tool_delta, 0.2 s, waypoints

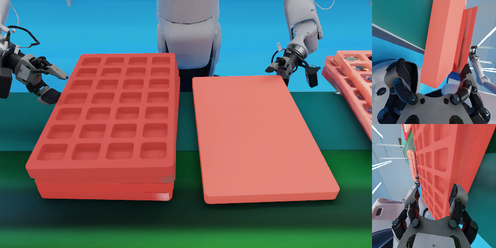R -327 455 679, 84 48 -24, -50 87 0, 79. L 291 595 907, -60 40 -69, -38 -90 -20, 119. Camera 602, 0 64 76, 100 0 0

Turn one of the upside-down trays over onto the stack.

R500499498500500500503 L500500500500500500497
